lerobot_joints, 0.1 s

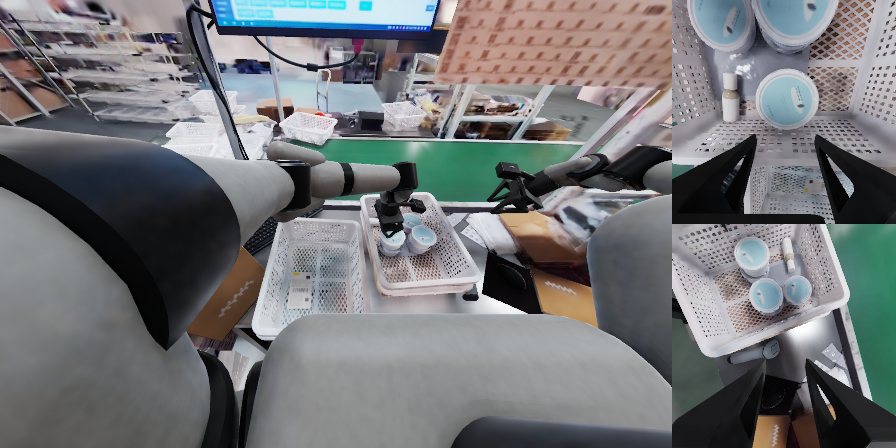R joints -32 90 -29 -96 27 0 -65, 494 -419 313, 26 39 -88, 94 -30 14, 47. L joints -63 -5 -74 -69 20 63 -40, 504 -121 197, 8 -12 -99, -99 -8 -7, 70. Torso joints 709. Base. Camera 64 62 678, 69 -1 -73, 0 -100 2
{"right_j1.pos": -32.1, "right_j2.pos": 89.6, "right_j3.pos": -29.1, "right_j4.pos": -95.9, "right_j5.pos": 26.8, "right_j6.pos": -0.3, "right_j7.pos": -65.1, "right_grip.pos": 52, "left_j1.pos": -63.5, "left_j2.pos": -5.0, "left_j3.pos": -74.1, "left_j4.pos": -69.5, "left_j5.pos": 19.6, "left_j6.pos": 62.9, "left_j7.pos": -40.3, "left_grip.pos": 78, "t1.pos": 708.8, "forward.pos": 0.0, "left.pos": 0.0, "turn_left.pos": 0.0}

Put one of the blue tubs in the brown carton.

{"right_j1.pos": -32.1, "right_j2.pos": 89.6, "right_j3.pos": -29.1, "right_j4.pos": -95.9, "right_j5.pos": 26.8, "right_j6.pos": -0.3, "right_j7.pos": -65.1, "right_grip.pos": 53, "left_j1.pos": -63.5, "left_j2.pos": -5.0, "left_j3.pos": -74.1, "left_j4.pos": -69.5, "left_j5.pos": 19.6, "left_j6.pos": 62.9, "left_j7.pos": -40.3, "left_grip.pos": 100, "t1.pos": 708.8, "forward.pos": 0.0, "left.pos": 0.0, "turn_left.pos": 0.0}
